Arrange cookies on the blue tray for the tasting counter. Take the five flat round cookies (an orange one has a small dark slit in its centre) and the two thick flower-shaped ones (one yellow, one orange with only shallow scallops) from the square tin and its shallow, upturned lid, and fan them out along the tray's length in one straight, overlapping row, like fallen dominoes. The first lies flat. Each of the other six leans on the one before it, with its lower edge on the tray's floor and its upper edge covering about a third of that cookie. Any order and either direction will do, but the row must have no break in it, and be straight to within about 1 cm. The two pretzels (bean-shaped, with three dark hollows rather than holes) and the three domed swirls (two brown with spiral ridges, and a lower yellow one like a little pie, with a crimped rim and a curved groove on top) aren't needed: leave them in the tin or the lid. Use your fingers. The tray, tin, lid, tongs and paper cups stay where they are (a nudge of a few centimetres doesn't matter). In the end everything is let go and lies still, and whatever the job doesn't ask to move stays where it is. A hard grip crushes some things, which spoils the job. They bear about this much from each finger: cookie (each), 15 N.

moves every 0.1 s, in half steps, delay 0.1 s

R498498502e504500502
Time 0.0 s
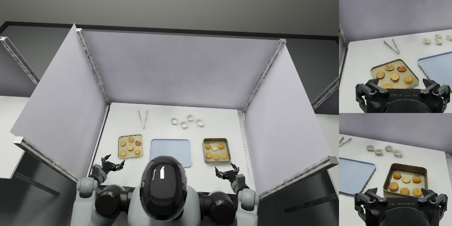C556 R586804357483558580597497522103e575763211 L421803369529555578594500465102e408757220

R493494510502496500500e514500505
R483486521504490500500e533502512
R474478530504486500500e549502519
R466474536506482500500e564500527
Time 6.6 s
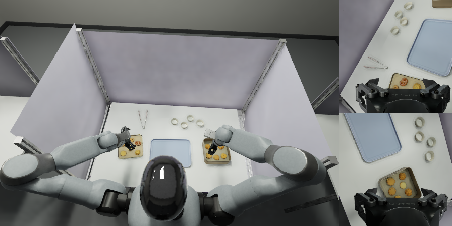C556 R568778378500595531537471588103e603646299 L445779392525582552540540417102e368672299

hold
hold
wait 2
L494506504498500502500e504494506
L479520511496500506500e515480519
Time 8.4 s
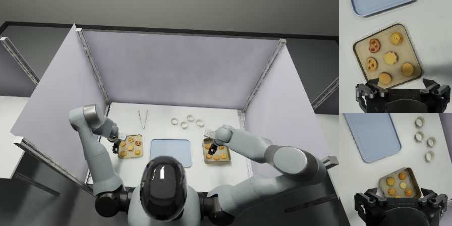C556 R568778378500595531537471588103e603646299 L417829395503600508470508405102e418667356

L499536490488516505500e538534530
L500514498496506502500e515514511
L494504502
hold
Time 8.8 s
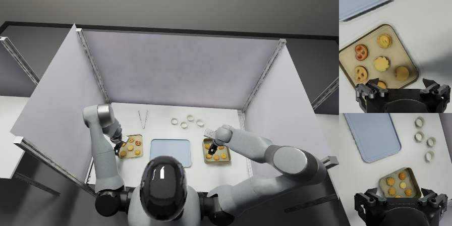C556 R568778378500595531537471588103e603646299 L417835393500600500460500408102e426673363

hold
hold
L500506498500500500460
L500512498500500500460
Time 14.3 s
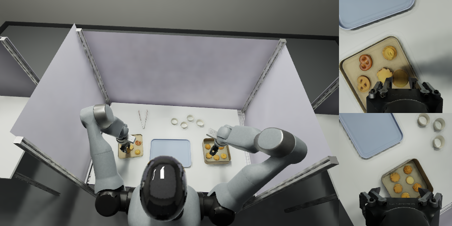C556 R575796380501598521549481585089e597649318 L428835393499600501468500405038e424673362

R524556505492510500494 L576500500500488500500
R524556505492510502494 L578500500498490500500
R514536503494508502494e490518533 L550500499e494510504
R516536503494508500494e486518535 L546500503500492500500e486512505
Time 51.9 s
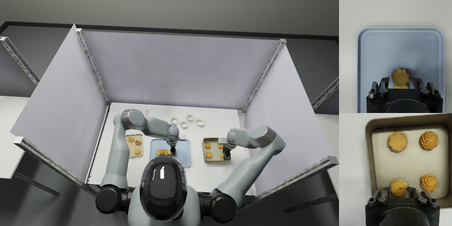C556 R604846387500600500506500600040e611694343 L510843394509600500499501400055e450698373

hold
hold
hold
R500468500 L498478500
R500436500 L498456500
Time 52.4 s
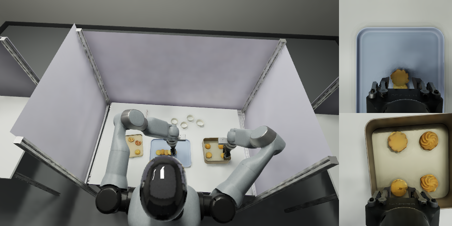C556 R604845387499600500506500600040e612692342 L510843393508600500499500400055e450697373

R496420502 L488450505
R492426498 L476458503
R494454496 L478478499
R476478497500500504500 L462484502500500500509
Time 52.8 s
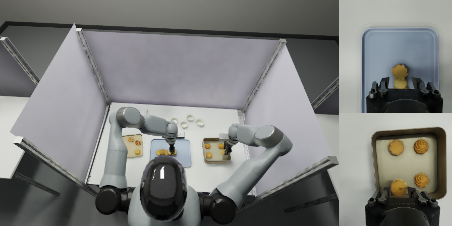C556 R602831388499600501505499600040e612683338 L508834394509600501499501400055e446691372

R458488494498500508500 L440484501498500500509
R458488496500500508500 L440484505500498502506e471468490
R448492503501500510500 L448486503500500500508e477468489
R434498502501500512500 L444486501500502500507
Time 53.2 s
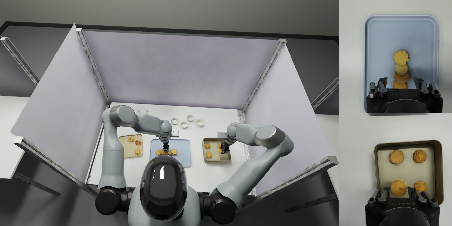C556 R595828388495600501505500600040e612682337 L498832394509600500499500400064e439686370

R426500500501498514500 L432484504500500500505
R448502497499498510500 L458488500
R450502499499498510500 L458488500498498500508
R436502502499498512500 L448486501500500500508
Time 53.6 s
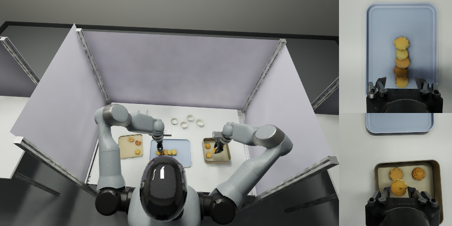C556 R583828388486599501505500600040e612683338 L487829395509600500498500400070e433682368

R426500502501498514500 L434484506500500502505
R448500499501498510500 L458488500e487478487
R450502497499498510500 L460488502500498500507e487476487
R436504500499500512500 L446484503500500500507
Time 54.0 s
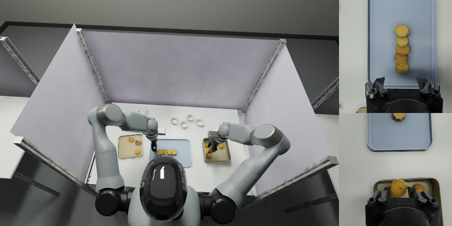C556 R572828389479598501504499600040e611684339 L478827396508600500498500400076e428678366

R424504502501498514500 L434484502500500500505
R450504501500498508500 L458488502
R450508499498498508500e485508517 L458488500498498500508
R436510502499500512500 L448484503500500498508
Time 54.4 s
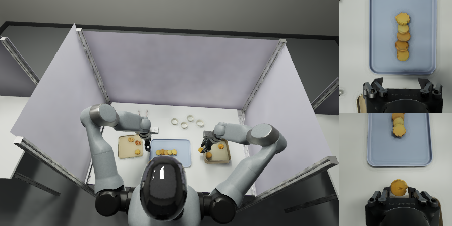C556 R559829390471596501503500600040e609687342 L467824396508600500498500400084e422674362

R428512502501498514500 L434484508500498500506
R454508501500498508500 L458490500e487484487
R452510501500500508500 L460488502500500500507
R438514503501500512500 L446484503500500500507
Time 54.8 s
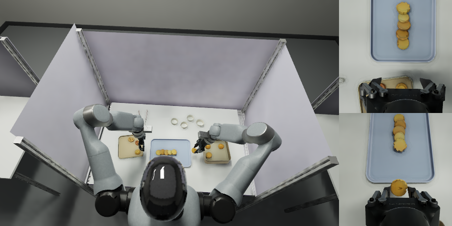C556 R547831390463593501502500600040e607691346 L457822397508600500499500400091e417671359

R432518500499498514500 L438484503500500500505
R454512501499498510500 L458488502
R462510502500500508500 L474490501500498500505
R464510504500500506500 L478492501500500500505
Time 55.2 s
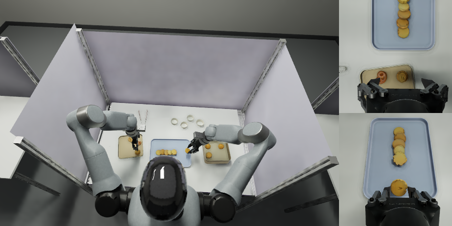C556 R535833391456590501502500600040e605696349 L447820397508600500499500400097e413669356

R464508500500498506500 L478494501
R472506502500498506500 L484494501
R478506501 L488494501
R482506501500500504500 L490496503
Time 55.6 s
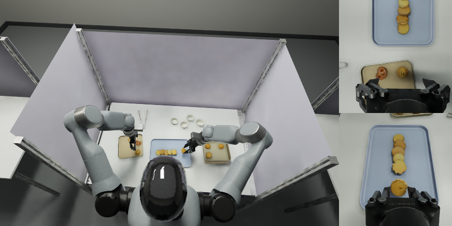C556 R529835391452588501501500600040e603698351 L444819397508600500498500400101e411668354

R484502501 L490496501
R490504499 L490496501
R488502501500500502500 L492496502
R488504501 L492496502
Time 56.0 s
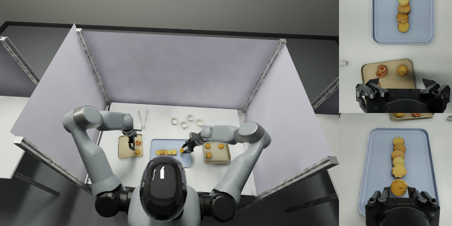C556 R526836391450587501501499600040e602700352 L442818397508600500498500400101e410668354

R488504501500500502500 L492496502
R492502500 L494496502
L496496502
L498496502
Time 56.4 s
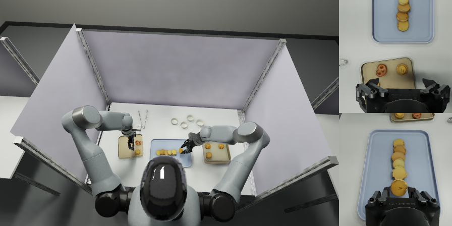C556 R524836391449586501501499600040e601701353 L441818397508600500498500400101e410668353

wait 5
R484510501
R468520500
R472528498
R484530499
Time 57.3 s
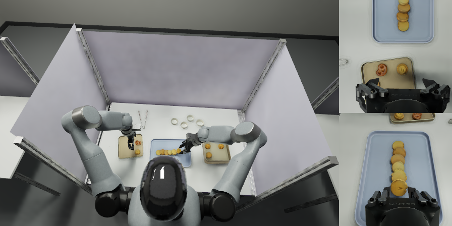C556 R520839392449586501501499600040e599703355 L441818398508600500498500400101e410667353

R496526500
R498518500
R500508502500500500514
R500502502500500500513
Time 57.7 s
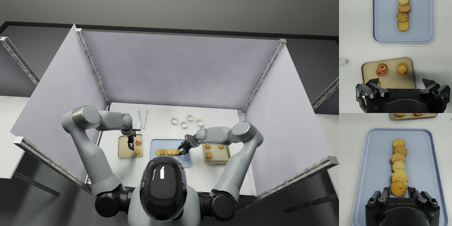C556 R519843392449586501501500600042e597706356 L441818398508600500498500400101e410667353

R500500500500500500509
hold
hold
hold
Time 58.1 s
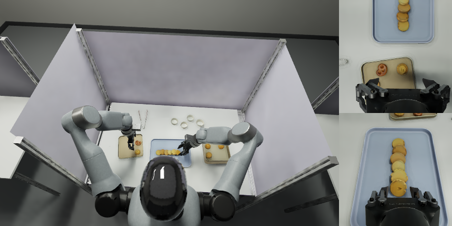C556 R519843392449586501501499600052e597706356 L441818398508600500498500400101e410667353

hold
R508476500
R514454499
R534452502500502496500
R548464499499500490500
R564478496501500484500
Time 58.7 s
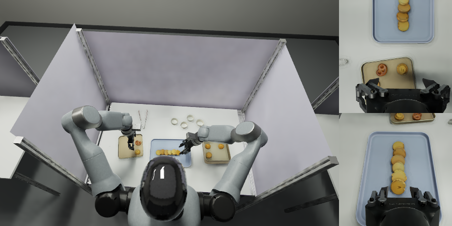C556 R522836392451587500500500600052e600700354 L441818398508600500498500400101e410667353

R572486496501500480500
R574492492499500480500
R572492494501500482500
R576490494501500480500
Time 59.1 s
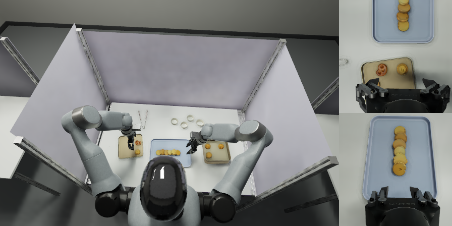C556 R536833391462593500500499600052e601693351 L441818398508600500498500400101e410667353

R578490492499500480500e495462488
R576490494501498480500
R578494494501498478500
R576494492499500480500
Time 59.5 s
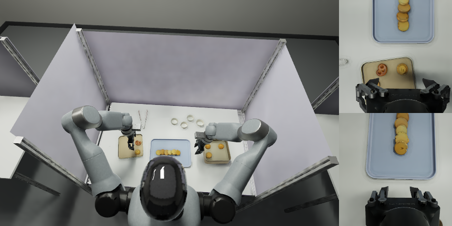C556 R551831390476597501499499600052e601686348 L441818398508600500498500400101e410667353

R576496492499500480500
R578498494501498478500
R574500494501498480500
R544500496499500488500
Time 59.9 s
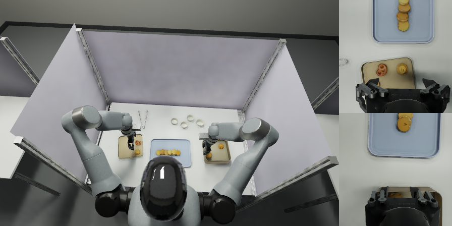C556 R566831388490600500498499600052e600682347 L441818398508600500498500400101e410667353

R536506496499500490500
R540512496499500488500
R540512496499500490500
R524518499
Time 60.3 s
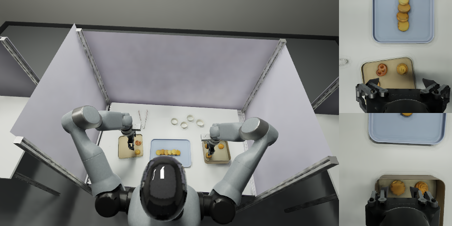C556 R573832387498600500497500600052e599681347 L441818398508600500498500400101e410667353

R512524499
R508524498
R506518500
R506514502
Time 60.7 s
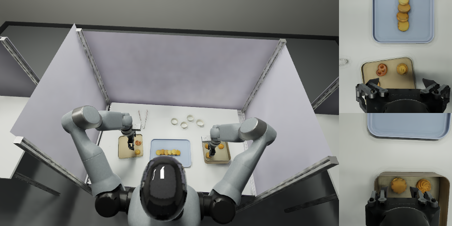C556 R575836387499600500497500600052e599684349 L441818398508600500498500400101e410667353

R506514502
R504514500
R504512500
R504512500
